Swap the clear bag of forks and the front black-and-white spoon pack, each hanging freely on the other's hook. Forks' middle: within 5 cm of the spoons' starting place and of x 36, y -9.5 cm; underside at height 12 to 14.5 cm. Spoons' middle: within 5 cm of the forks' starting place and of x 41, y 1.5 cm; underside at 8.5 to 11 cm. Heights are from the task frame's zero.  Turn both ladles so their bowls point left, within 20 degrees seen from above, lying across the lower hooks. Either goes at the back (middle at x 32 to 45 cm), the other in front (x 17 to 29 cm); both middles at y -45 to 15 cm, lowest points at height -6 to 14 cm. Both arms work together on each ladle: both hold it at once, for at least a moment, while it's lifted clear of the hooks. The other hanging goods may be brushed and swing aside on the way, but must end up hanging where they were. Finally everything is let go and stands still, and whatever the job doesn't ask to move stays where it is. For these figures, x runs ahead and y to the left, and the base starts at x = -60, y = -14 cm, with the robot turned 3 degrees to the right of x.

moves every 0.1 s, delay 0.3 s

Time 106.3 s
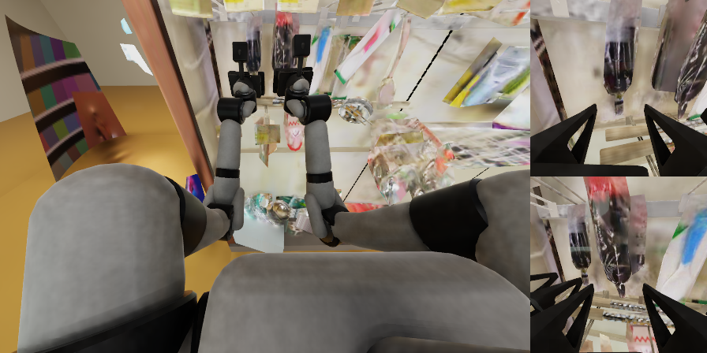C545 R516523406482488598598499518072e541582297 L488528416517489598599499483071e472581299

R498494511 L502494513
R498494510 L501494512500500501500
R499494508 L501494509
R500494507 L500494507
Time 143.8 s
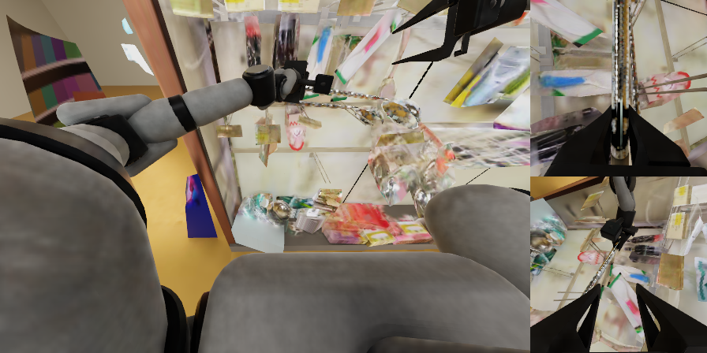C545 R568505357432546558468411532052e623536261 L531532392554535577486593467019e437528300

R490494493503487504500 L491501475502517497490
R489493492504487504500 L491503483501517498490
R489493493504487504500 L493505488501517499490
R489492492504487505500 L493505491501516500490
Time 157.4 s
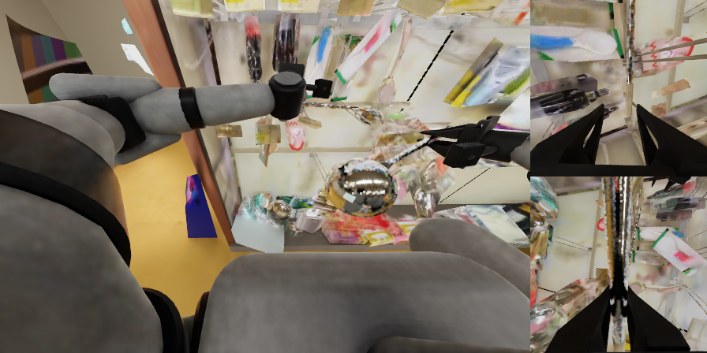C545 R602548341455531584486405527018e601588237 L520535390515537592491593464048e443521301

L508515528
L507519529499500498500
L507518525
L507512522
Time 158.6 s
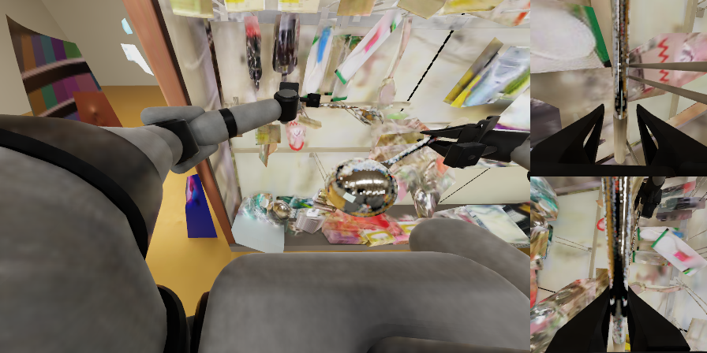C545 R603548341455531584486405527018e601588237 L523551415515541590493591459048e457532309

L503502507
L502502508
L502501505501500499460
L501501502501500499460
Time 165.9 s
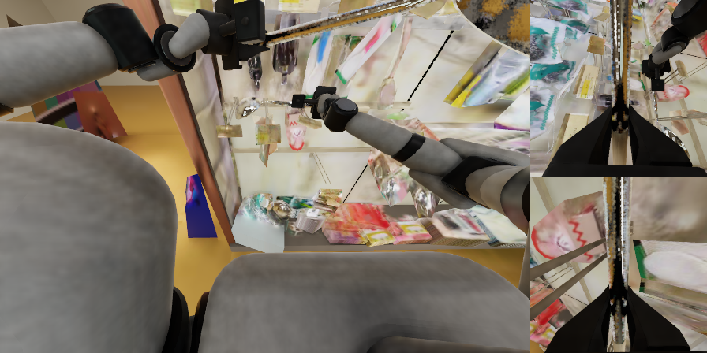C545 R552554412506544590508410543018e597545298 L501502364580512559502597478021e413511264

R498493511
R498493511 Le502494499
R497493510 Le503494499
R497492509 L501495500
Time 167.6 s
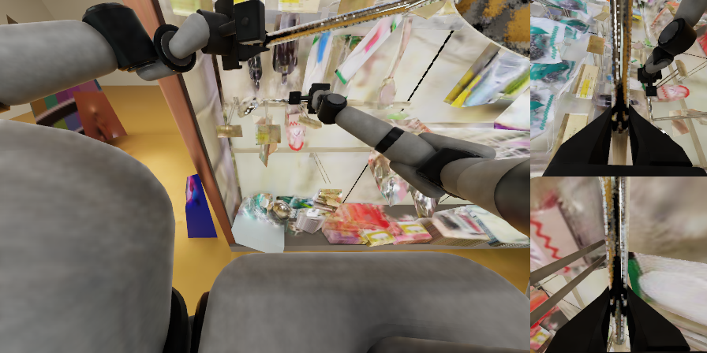C545 R551554422506542590504409542018e589545303 L501502364580512559502597478021e414510264

R500499500500500500527 L514505501499510498490
R500499500500500500524 L522510502497515497490
R500501500499500500505 L526513504497517496490
R500498492 L528513504497518496490
R500495483 L529513503497519496490
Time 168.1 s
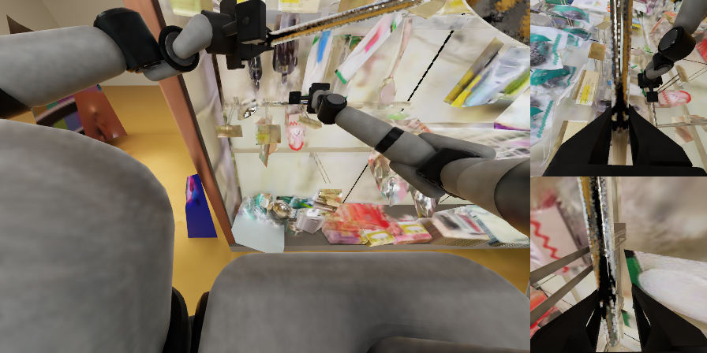C545 R551553422507542591504409542041e590545303 L505502364585511551501597478021e415513269

R501491472 L529512502497519496490
R502491467 L529510502498519495490
R502487467501496501500 L529510502498519495490
R502485468502491502500 L529510503498518496490
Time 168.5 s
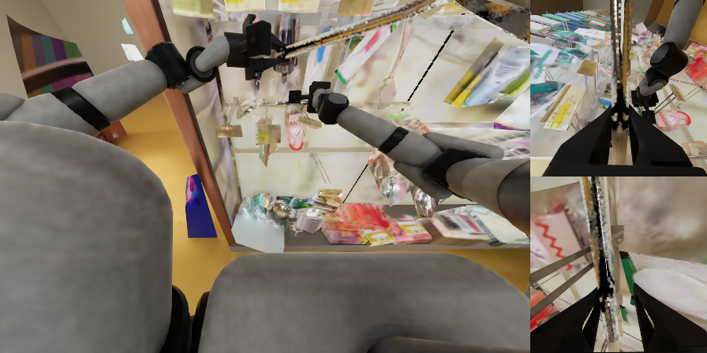C545 R550551416506541591504409541044e593544300 L516509366596507525500596473021e422527286

R505486474503486502500 L522509501499514497490
R507492479503484502500 L516508499502511498490
R506495481502483503500 L507508499504507499490
R504495480502482503500 L503510502505503501490
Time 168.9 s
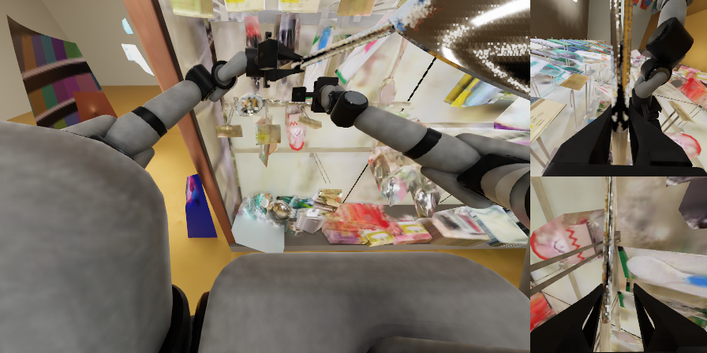C545 R548543404493537593500407537044e603542292 L527514368600503502497596472021e432536298

R503492480503482503500 L500510501506502502490
R503493480503483502500 L499510501506501502490
R501494480503483502500 L499510501505501502490
R500494481502482503500 L499510501505501501490
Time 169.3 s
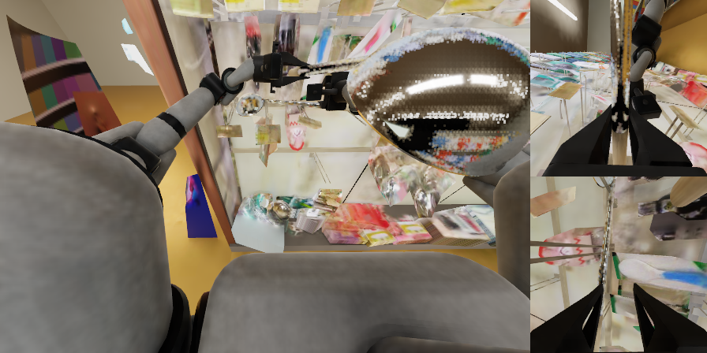C545 R549537396467530589495405531044e613541282 L529518368600505496495598480021e438540302

R501495482502482503500e508484485 L498509501506501501490
R504496484501483502500e506486489 L498509501506501501490
R503494484501482502500 L498508501505500501490
R500493484501482503500 L498508501505500501490
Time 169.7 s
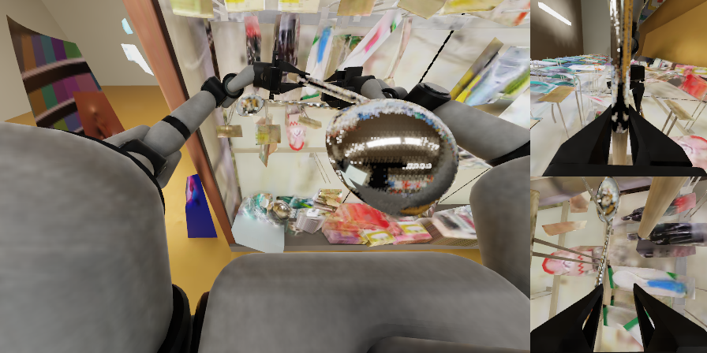C545 R547533389445524580492403524044e618538275 L529522368600508495491599487021e440542303

R500495485500482503500 L498508501505501501490
R498496484500482502500 L499507501505501500490
R497493484501482502500 L499504501
R495490483502481502500
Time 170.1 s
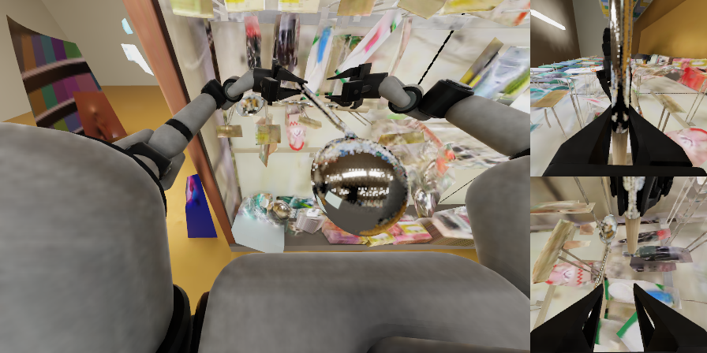C545 R547530381425520564489402518044e619535273 L528526368599512495488599495021e441543304

R492490482502481502508 L499498500
R488493481502481503508 L499498500
R482496479502481502505 L499497500
R480498480502481502500 L499498500
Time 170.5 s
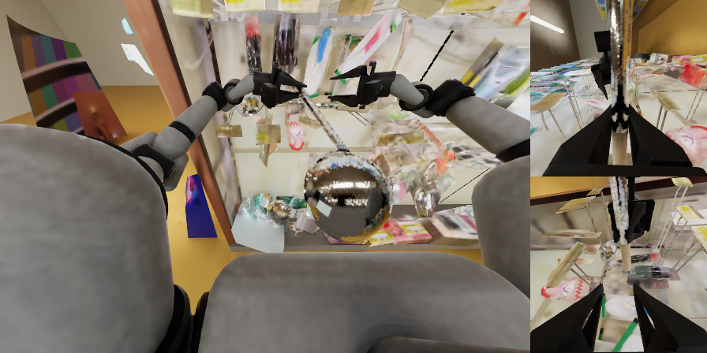C545 R546527374411517542487402513045e617539277 L528528368599512495488599499021e442545305

R486497488501488501500 L500498500
R488497491501491501500 L500498500
R488500489501491500500 L500498499
R486501488501490500500
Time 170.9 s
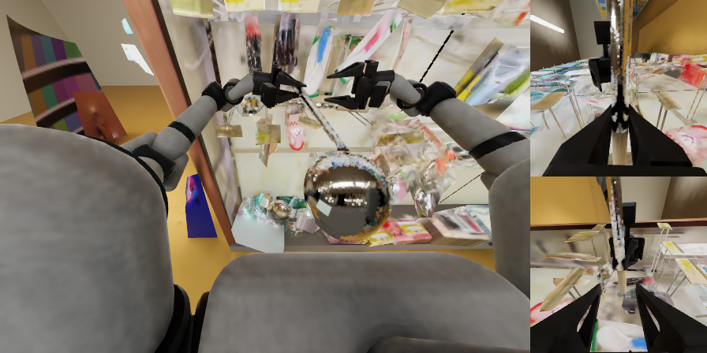C545 R539526365402513517488401505051e612542284 L528528369599512496488599499021e442545305

R488501490501492500500
R493499495501496500500
R495500496500496500500
R494501496500496500500
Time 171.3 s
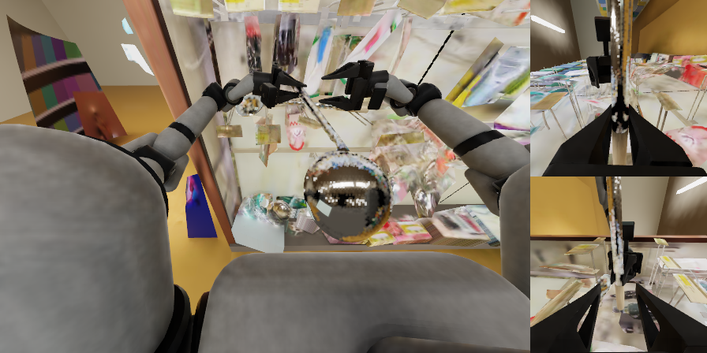C545 R536526362401512507488401502051e609542287 L528528368599511495488599499021e442545305

R493501495500496500500
R493501495500496500500
R494501495500495500500
R495501496500496500500
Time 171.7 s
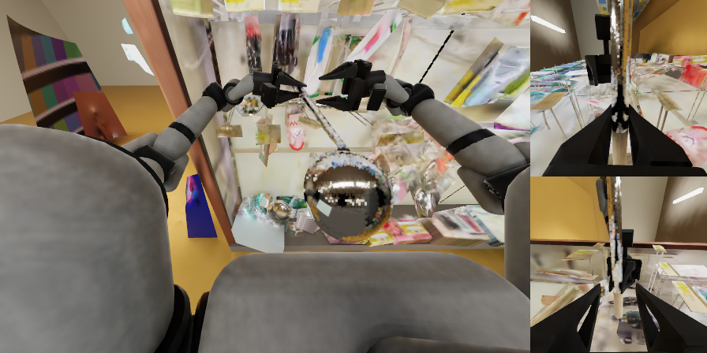C545 R533525359401512501488401500051e608542289 L528528368599511495489599499021e442545305

R497500498
hold
hold
hold
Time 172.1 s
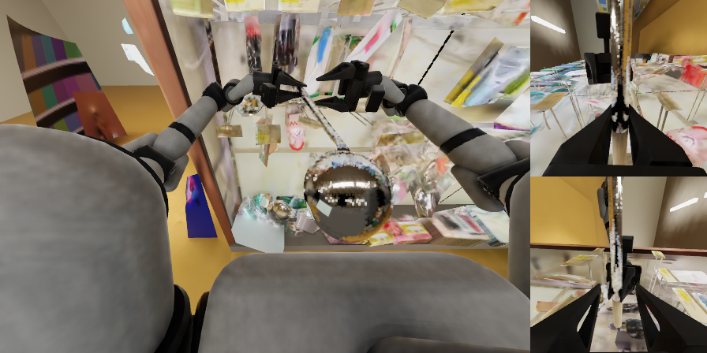C545 R531526358401511496489401499051e606542291 L528527368599511495489599499021e442545305

hold
hold
hold
hold
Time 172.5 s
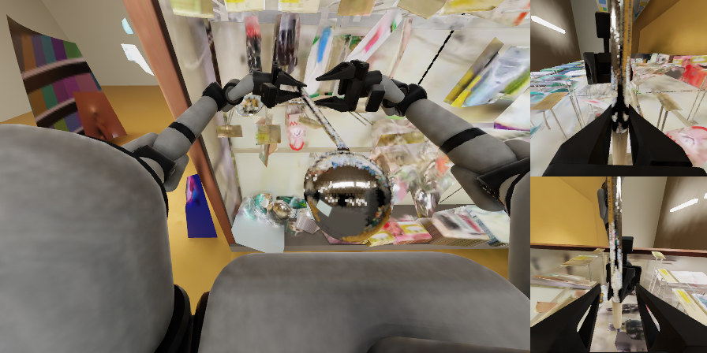C545 R531526358401511496489401499051e606542291 L528527368599511495489599499021e442545305

R494500500
R489501499
R483501499
R482500498
R489498499
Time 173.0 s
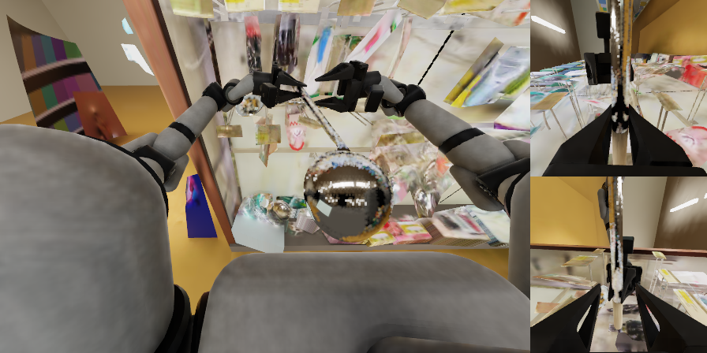C545 R530526358401512496488401499051e606543291 L528527368599511495489599499021e442545305

R491497499
R491498501
R489498499
R492497499
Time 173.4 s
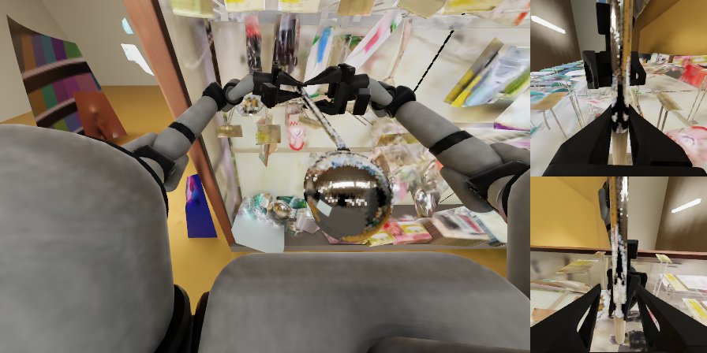C545 R524528357401513495487401499051e605545292 L528527368599511495489599499021e442545305

R493497500
R493497500
R492497500
R493498500
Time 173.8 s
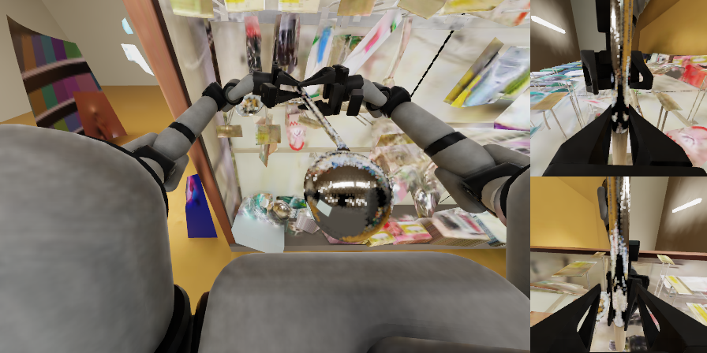C545 R521528357401513495487401499051e604546293 L528527368599511495489599499021e442545305

R496498500500501501460
R498497500500501501460
R500497500500501501463
R501497501501501500482
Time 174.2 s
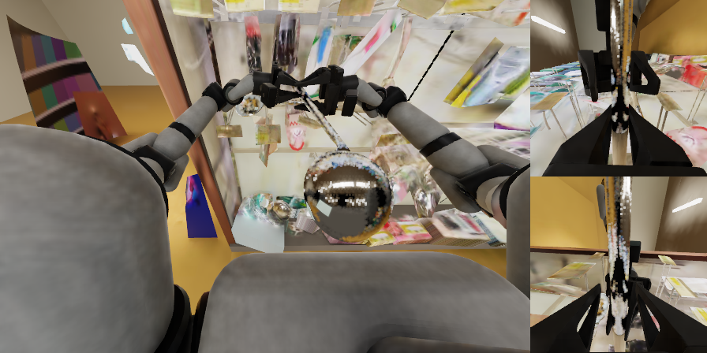C545 R518528357401513495487401500038e603547293 L528527368599511495489599499021e442545305

R501497500501501500482
R500497500501501501482
R501497500
R501497501
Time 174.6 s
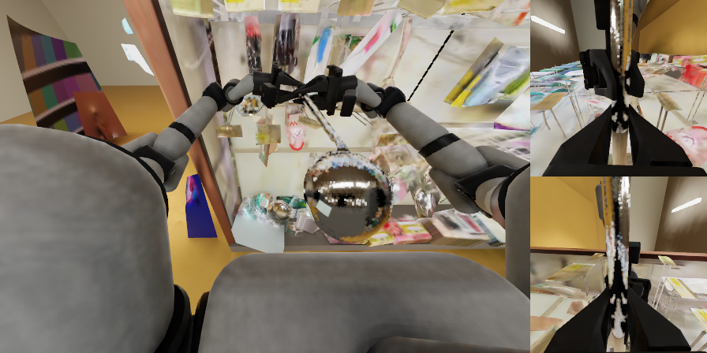C545 R518528356401512495488401499019e603548293 L528527368599511495489599499021e442545304

R501497501
R500498500
R500498500
R501498501
R501498501
R500498500
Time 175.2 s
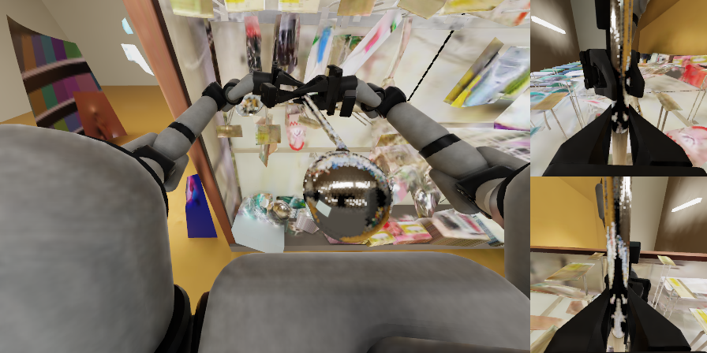C545 R518528356401512496488401499019e603548293 L528527368599511495489599499021e442545305

R500498500
R500498500
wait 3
L500499500500500500529
L500499500500500500529
L500500500500500501526
L500503501500500502508
L500502501
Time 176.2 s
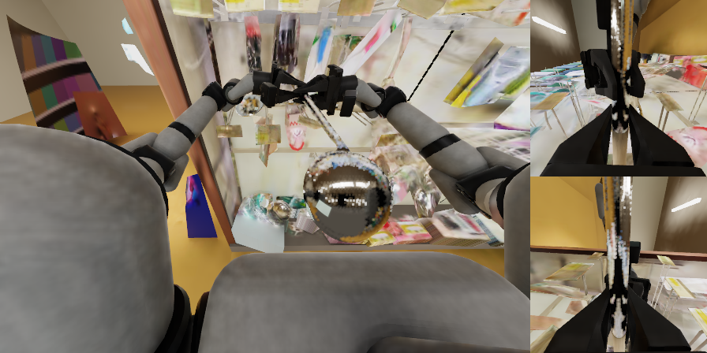C545 R518528356401512496488401499019e603548293 L528527368599510495490599499032e442545305

L500502501
L499502501
hold
hold
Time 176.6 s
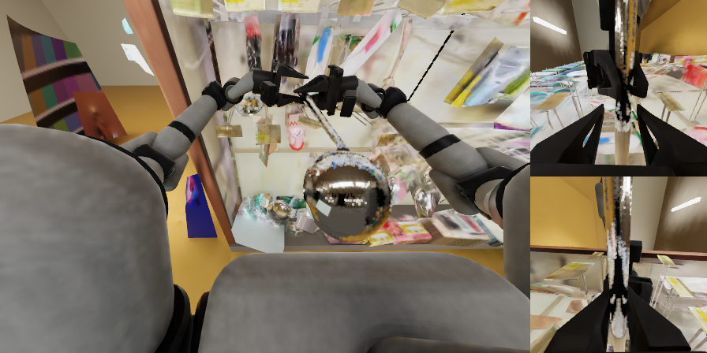C545 R518528357401512496489401499019e603548293 L528526368599511495489599499049e442545305

R508499499500504499490
R517501499500509499490
R528503497500514500490
R533507496499517499490
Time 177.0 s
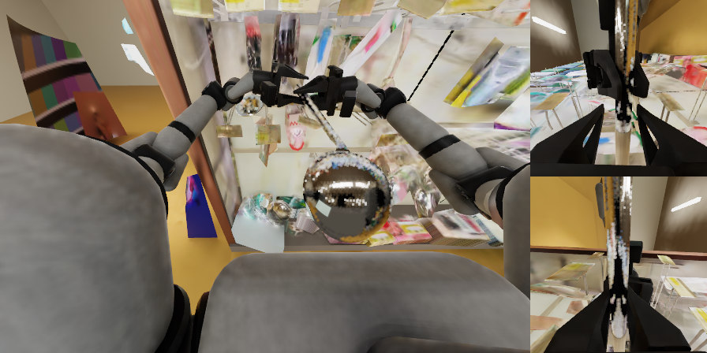C545 R518528357401512497488401500019e604548291 L528527368599511495489599499049e442545305

R536511490498517497490 L497494498500496500500
R536514487496516496490 L495488494500492500500
R526510488496511497490 L495487492501493500500
R525513495495511497490 L489484491501489501500
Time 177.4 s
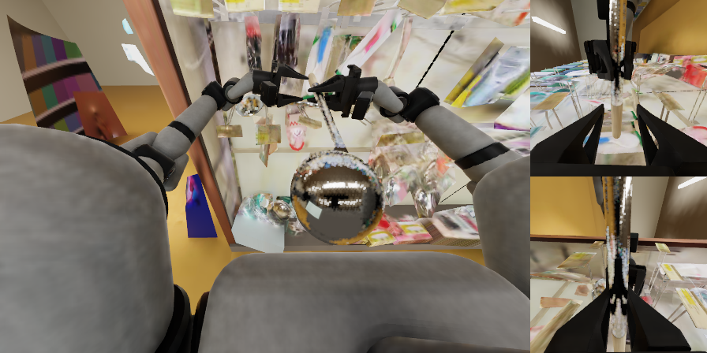C545 R530528355403512520488401502019e615545277 L528526368599512497488599499049e440545303

R529511499494514497490 L486476488500484500500
R520515501494511496490 L488480488501489500500
R522511507495513494490e504579484 L488481489501488500500
R523499518496515495490e512628488 L487476488500484500500
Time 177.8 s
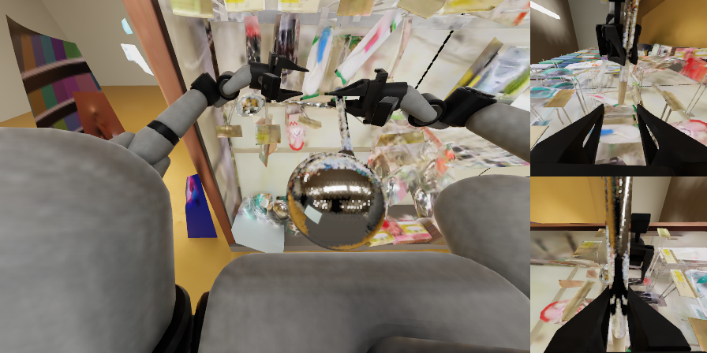C545 R540528353407513533489401507019e622532264 L526521365599512509488599497049e432544298

R511497516498510497490e517646496 L491483485501489500500
R506494515499509497490e518640502 L487484489501488501500e480477473
R511494520500511497490e520631505 L483483488500485500500e477465465
R514507517497510498490e521625507 L486484487502488502500
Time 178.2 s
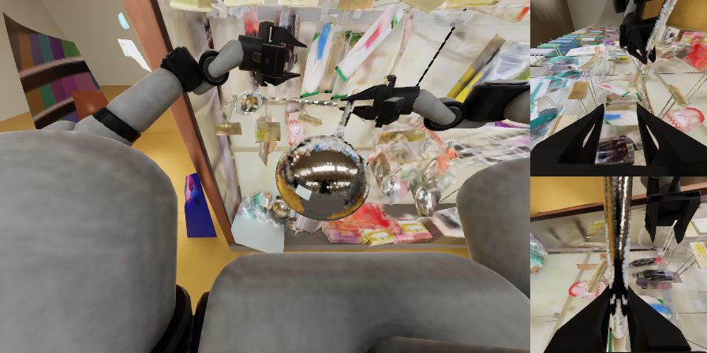C545 R547535355416522549486403520019e615512254 L518511358595513527488599495049e418538285

R512514516495509497490e523617512 L481483489503490502500e482468472
R509508517496510498490e524604513 L476489491500489501500e480457466
R510508518496511497490e525591514 L469483493501486501500e479447461
R508511518496511498490e525575516 L470476490504487501500e479440462
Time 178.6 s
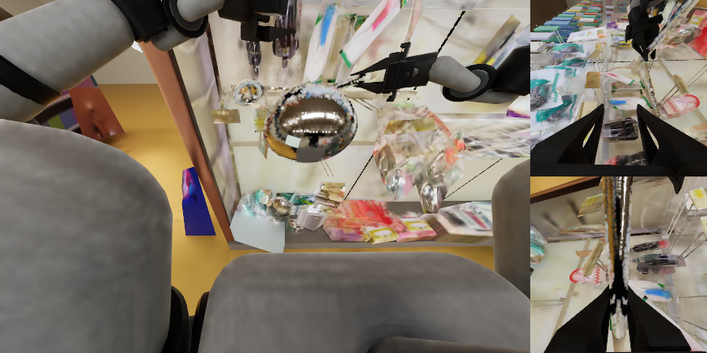C546 R551522358424526560486404524019e615508249 L512493350589514543488599493049e414517267

R506518518493512498490e525556518 L470478489503489501500e480430462
R504510517496510500490e525537519 L474481490503491501500e476427469
R501514517493512498490e521506519 L480476490503493501500e474425478
R504509524492516498490e513473522 L483475492502494501500e475427483
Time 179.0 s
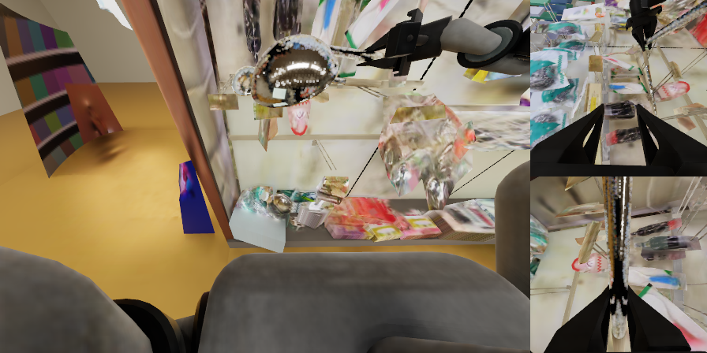C545 R560515370436531570488406531019e619509253 L505482353580517557487598488049e422500255

R500503525492516498490e497431525 L489481496502496500500e473438493
R491496527494517497490e482410531 L497487498e472449502
R482488533497520494490e470404542 L502495499e474457507
R473497536496521491490e460406552 L499500502e477464508
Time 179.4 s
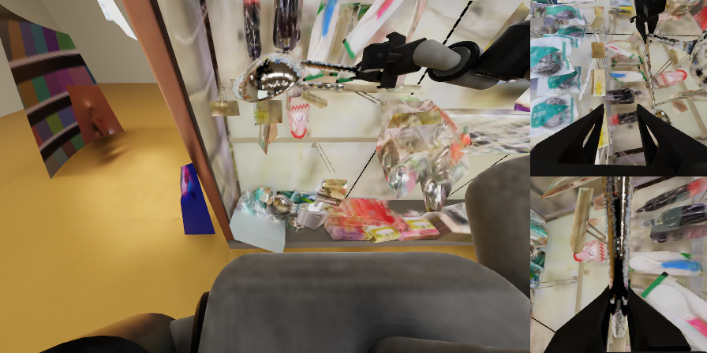C545 R565529378451541577497411545019e620512258 L496482350573517566487598488049e424495243

R472514538495522487490e454418560 L496499503e481470506
R476520537495521485490e453433561 L497501503e486476505
R480504526499513487490e468453547 L498506502e490482503
R482490514503503493490e487474529 L500509500
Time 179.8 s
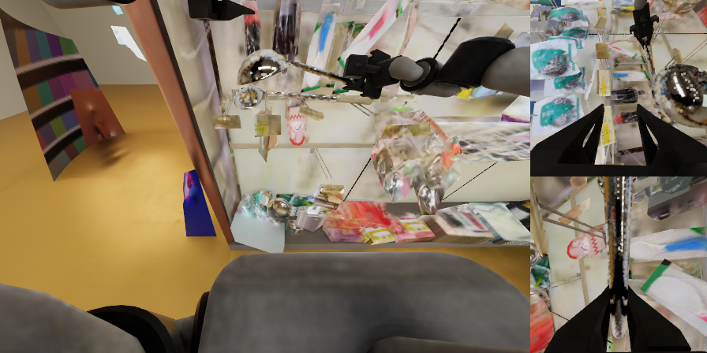C546 R566537388468546583510414551019e614505266 L499487349574516566488599490049e423496241

R492492506504499496490e499486515 L503512497498500502500e497496500
R504511503500501495490 L505506496e498505500
R503512502500501497490e501498511 L504509497e498511501
R497509502500500498490e501497513 L502516499
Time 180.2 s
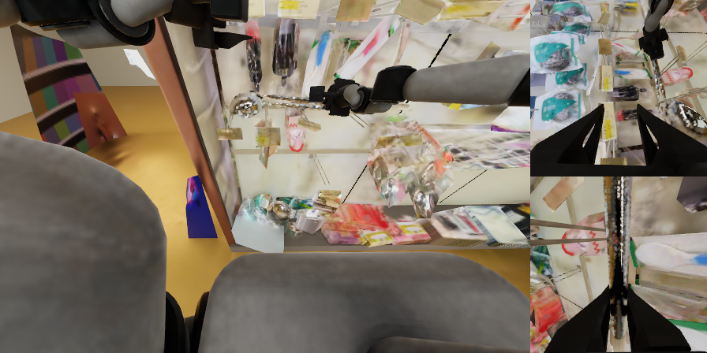C545 R557553397484549586505414550019e600507280 L495499353573516567489599489049e418503245

R493505502501499498490e501495514 L500510501e498506502
R493502502501499498490e500495512 L500497500e499507502
R494500503502499497490e501498511 L501497499e499510501
R496501503e503499511 L500503501e499509502
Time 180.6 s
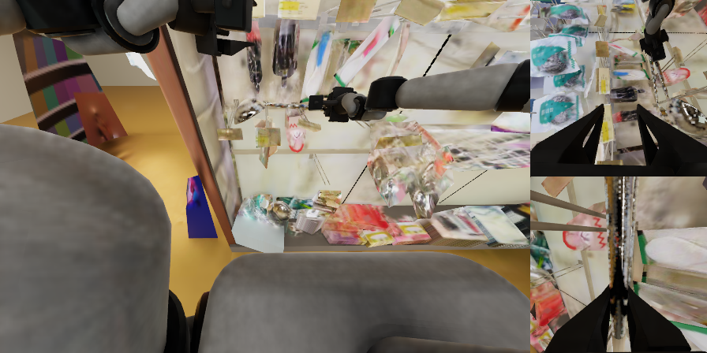C545 R559559397488551585503414552019e599508282 L496502352573517566488599488049e418503245

R496504502501499497490e503499512 Le499508501
R497506501501500496490e503499512 Le499508501
R497507501501500496490e504499512 Le499507501
R498505501e505498511 Le499507501
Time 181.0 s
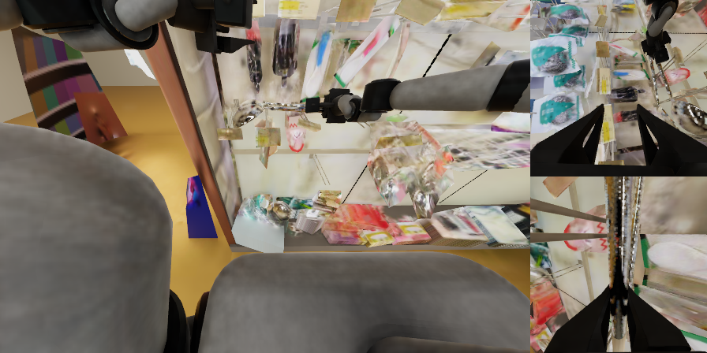C545 R558560398489551585500414551019e598508283 L496501352573517566488599489049e418503245

R497502500e505497509 Le499507501
Re506496508 Le499507501
Re506496508 Le499507501
Re506496508 Le499507501
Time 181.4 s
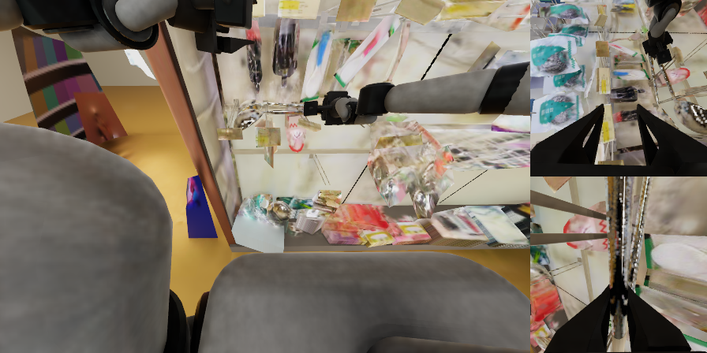C545 R558562398492551586498414551019e598508284 L496501352573517566488599489049e418503245

Re505496508 Le499507501
Re506496508 Le499507501
Re506496508 Le499507501
Re506496508 Le499507501
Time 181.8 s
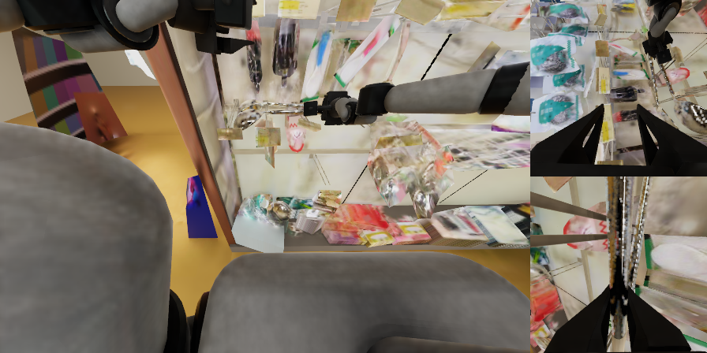C545 R557562398492550586497414550019e598508284 L496501352573517566488599489049e418503245

Re506496508 Le499507500
Re506496508 Le499507500
Re505496508 Le499507500
Re505496508 Le499507500
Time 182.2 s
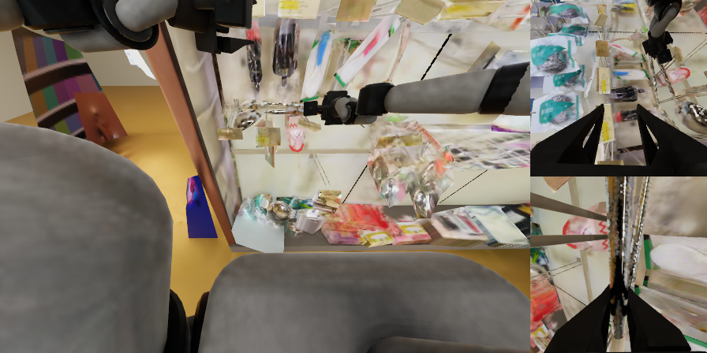C545 R557561398492550586497413550019e598508284 L496501352573517566488599489049e418503245

Re505496508 Le499507500
Re505496508 Le499507500
R500501500500500500527
R500501500500500500527
R500501500500500500524
R501501500500500500505
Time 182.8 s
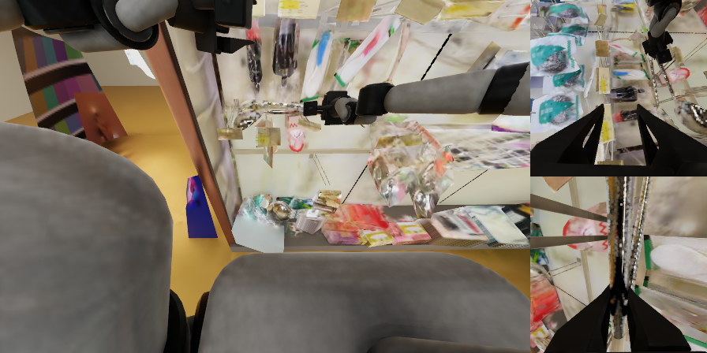C545 R557561398491550586497413550020e598508284 L496501352573517566488599489049e418503245

hold
R501502500
hold
hold
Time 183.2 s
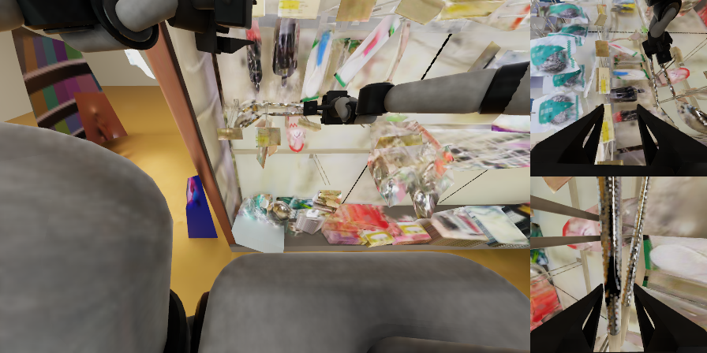C545 R557561398491550586497413550044e598508284 L496501352573517566488599489049e418503245

hold
R501498494
R502494487
R502487480
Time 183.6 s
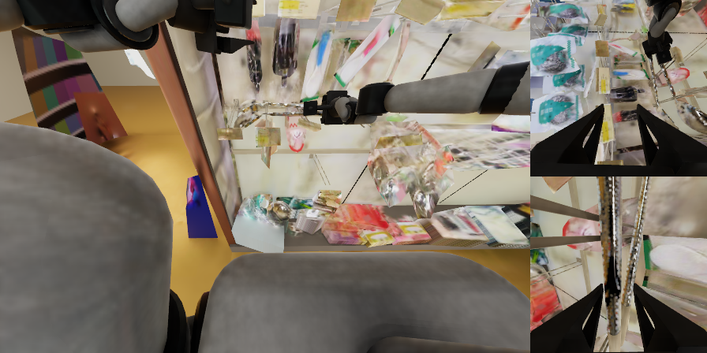C545 R557561398491550586497413550044e598508283 L496501352573517566488599489049e418503245

R508485478
R508479475502500500500
R508473474503498500500
R509467472504498500500
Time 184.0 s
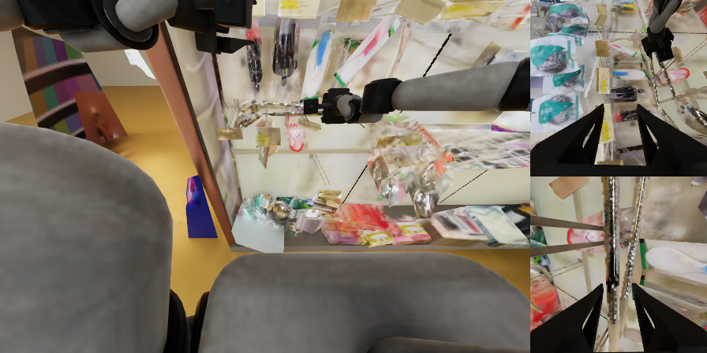C545 R556557391490550586496413550044e600505278 L496501352573517566488599489049e418503245

R510464472504498500500
R507472477503498500500
R506481484502499499500
R504495491
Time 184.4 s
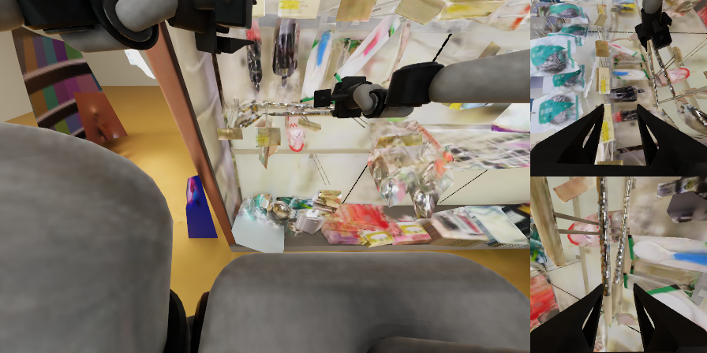C545 R559544381487545589495411544044e603500266 L496501352573517566488599489049e418503245

R500503495
R500504498
R500504499
R500504499
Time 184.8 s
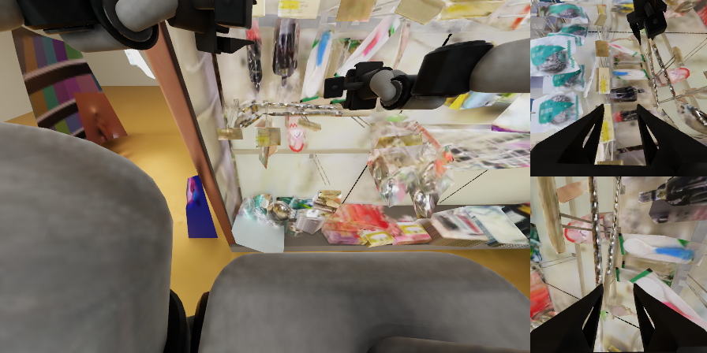C545 R560538377487542590494409542044e604498259 L496501352573517566488599489049e418503245

R500504499
R500503499
R500502499
hold
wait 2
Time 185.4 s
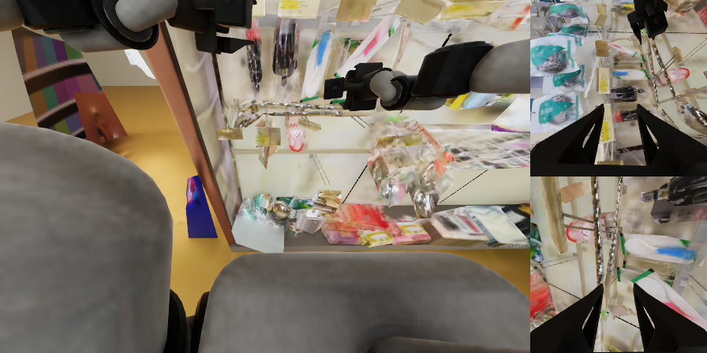C545 R560539377487543589494410543044e604498259 L496501352573517566488599489049e418503245

hold
hold
hold
hold
